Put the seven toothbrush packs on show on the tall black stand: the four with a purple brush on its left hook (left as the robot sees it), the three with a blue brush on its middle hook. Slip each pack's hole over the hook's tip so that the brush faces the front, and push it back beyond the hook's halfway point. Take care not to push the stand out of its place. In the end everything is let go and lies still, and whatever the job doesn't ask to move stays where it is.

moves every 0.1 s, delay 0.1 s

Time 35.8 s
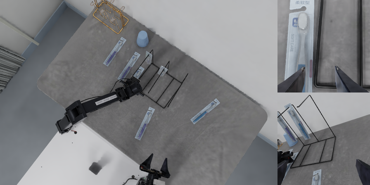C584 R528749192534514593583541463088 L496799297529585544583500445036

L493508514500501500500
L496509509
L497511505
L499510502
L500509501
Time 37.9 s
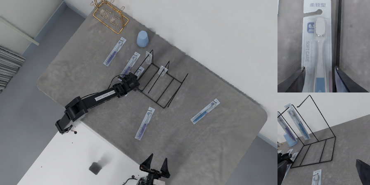C584 R528749192534514593583541463088 L493803302530585544583500444036

R508503506497501501460 L499501500500499500464
R518506513494503503463 L499501499499500501479
R525507519492504504483 L499501498499500501491
R534510526489505504494 L499501499499500501492
R540512531487505504500 L499501499500500500492
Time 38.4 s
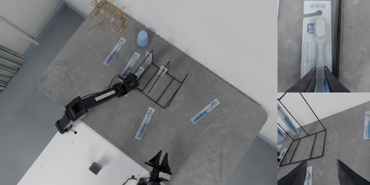C584 R536755197538529588578542453037 L494803302530585544583500444009

R547514535485505504500 L502495496
R550516537484505504500 L504490493502500500492
R554519539483505504500 L511479482511501500492
R557522539482505504500 L516469475520502499492
R557524539480505504500 L523459472529503495492
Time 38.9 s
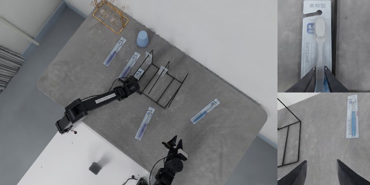C584 R559764215540556573569534436037 L494802296527583549582506443009

R556526538479505504500 L523455472535503492492
R554528535479504504500 L517454475537501489492
R553530532479503504500 L515452473536500487492
R548529529480502503500 L512453472532501485492
R543529525481502503500 L509455472528501484492
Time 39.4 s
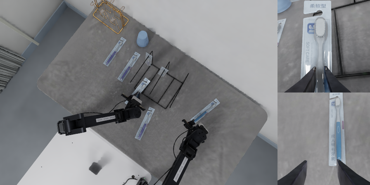C584 R587775236539577550564516425037 L501789279539548579579527445009

R536526520483501503500 L506457474523501483492
R532524516485501503500 L504458473520502482492
R524520511489500502500 L500461475516502482492
R517518506491500502500 L498461476514502481492
R511513503493500501500 L498458480511503478492
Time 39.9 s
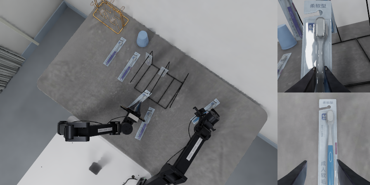C584 R603783247538586533563503422037 L503775265551511585581525448009

R507511500495500501500 L498457483509504476492
R503509498497500501500 L500459491507504476492
R501508498 L502463495506504478492
R501507498 L504472501504503484492
R501507498 L505479505503501489492
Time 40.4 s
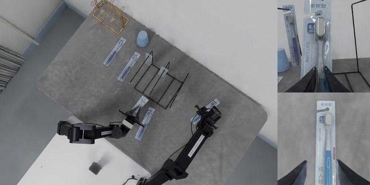C584 R605785248537588531563500422037 L504762259556485581583506444009

R501507498 L504486508502500494492
R501507498 L504490508501500497492
R500506498 L504491507
R500503499 L503492505
L501493503
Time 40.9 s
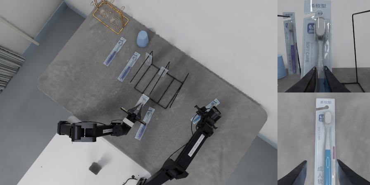C584 R605786248537588530563500422037 L506759262556481581583503444009

L500493501
L500493501500500497492
L500493501500500497492
L500493501500500497492
L499494501
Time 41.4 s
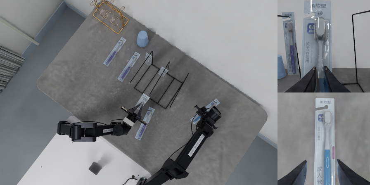C584 R606786248537588529563499422037 L506758262556480581583502444009

L499495500
L499496500
L500498500
hold
hold
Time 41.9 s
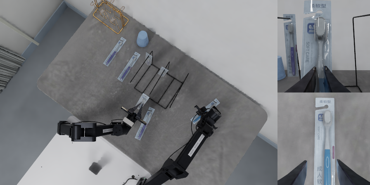C584 R605787248537588529563499422037 L506757262555479581583501444009

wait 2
L501499496500496500492
L503499492500492501492
L502502489500493502492
L500504489500496503492
L500504495
L501503500
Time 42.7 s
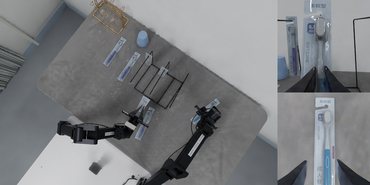C584 R605787248537588529563499422037 L508756258550479584586500449009

L502503505
L503503507
L503504506
L503504504
L503503502
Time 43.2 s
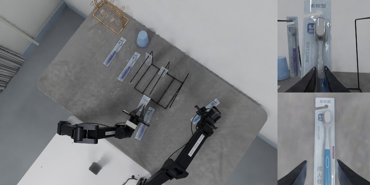C584 R605787248537588529563499422037 L508756260549479585587500450009

L502503501
L501503500
L501503500
L501503500
L501503499
L500502500
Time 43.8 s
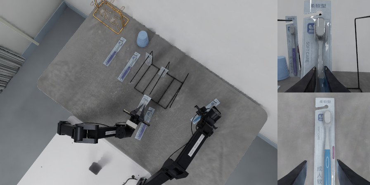C584 R606787248537588529563499422037 L509756261549480585586501450009

hold
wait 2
R504505501 L502500503501501500492
R508510502 L503499505501502499492
R513517504500501500500 L504498507
R515520505 L504498507
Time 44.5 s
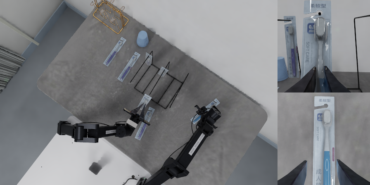C584 R608791248537588529563499422037 L510756262551479584586501449009

R513522504500502500500 L504499506
R510523503 L504500505
R507518503 L504501504
R506514502 L503502504
R504509501 L502501504
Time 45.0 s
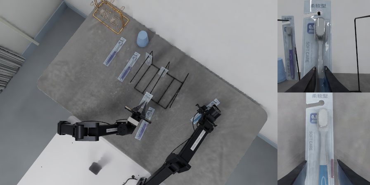C584 R612802250537589528562499421037 L511756265551479583586501448009

R502506501 L502501504
R501503500 L502501503
R500502499
R499503499
R499503498
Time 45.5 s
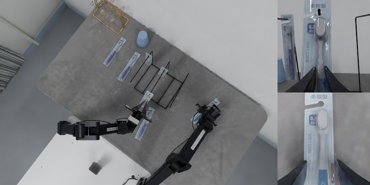C584 R613803250538588529562499421037 L512757266551479583586501448009

R499502498
R499502498
R499502498
R499502498
R499502498
R499502498
R499502498
R499502499
R499502499
hold
R499501499500500500463 L501501501500498501492
R500502499500500500463 L502502503500496502492
R501502499499501499479 L503503507500497502492
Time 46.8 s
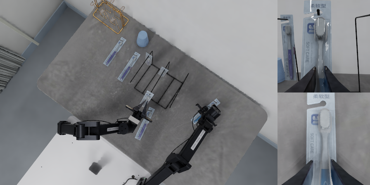C584 R612803250538588529562499421010 L513757266550479584586501449009

R500502500500500500492 L504503509
R500501500500500500492 L507503513502499500492
R500502500500500500492 L510502515504500498492
L511501519506500498492
L513501523507499498492
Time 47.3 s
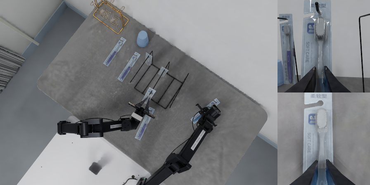C584 R612803250538588529562499421010 L516758272548475584587501451009

L514501524507499497492
L514501523507500497492
L514501523507500497492
L514501523507500498492
L514500523507500498492
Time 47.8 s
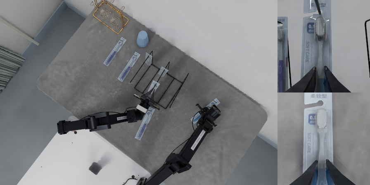C584 R612803250538588529562499421010 L524758285545462581587500451009

L515500523507500498492
L516500523507500498492
L516501522506500499492
L514501519504500500492
L512501517
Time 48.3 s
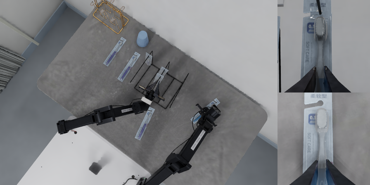C584 R612803250538588529562499421010 L531757296542452577588499452009

L510501512
L508501509
L505503504
L502503501
L501503500
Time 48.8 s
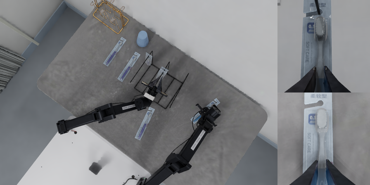C584 R612803250538588529562499421010 L534757300542452577588500452009

L501502500
L501502500
L501502500
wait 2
L501501500500500501528
L500501500500500501528
L500501500500500500520
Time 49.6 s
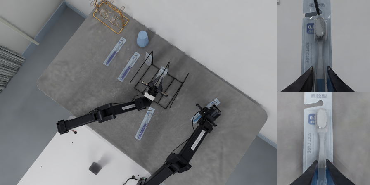C584 R612803250538588529562499421010 L534757300543452576587501451024

hold
hold
hold
hold
R497495500498500499492 L497501495
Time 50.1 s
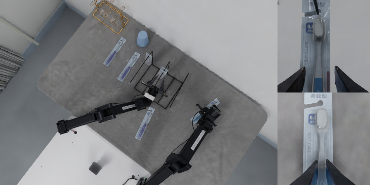C584 R612803250538588529562499421010 L534757300543452576587501451036

R494489500497499498492 L495502490499500500500
R483484502491496493492 L489503482497501502500
R472480505487493489492 L483501477495501503500
R461478510483489482492 L474504485488502507500
R455476514483486478492 L469509495482502511500
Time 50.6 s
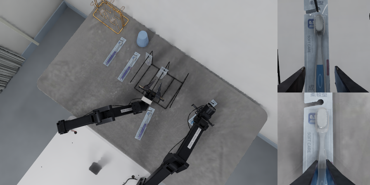C584 R603801248546588513565477428010 L528762293550462578585505448036

R453472515485485474492 L463514510477503514500
R453468516488485471492 L459523519474505517500
R450462513494485469492 L459528525472507517500
R444459512499485468492 L462530525471508516500
R440457511507485470492 L465530523471508515500
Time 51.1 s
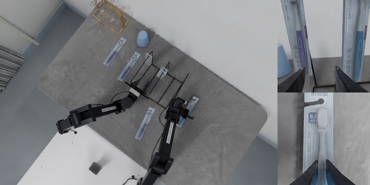C584 R577796250572568508565437458010 L510770301559505581581507441036

R439458510513485473492 L465529523470507515500
R441458508519486478492 L467525521471504514500
R441458508522486482492 L470522519472501514500
R443458507525486488492 L474518516475498514500
R443458507527486491492 L476515515477496515500
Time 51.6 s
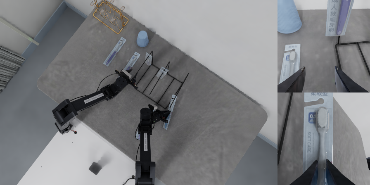C584 R543785249585534539549421463010 L493782314554557562577497436036

R446457506531486496492 L479513513479495515500
R446456505533485500492 L480513511481495516500
R451456506536485505492 L483510507485496514500
R455456507538485509492 L486508505488496511500
R461458510538485513492 L491504503492497508500
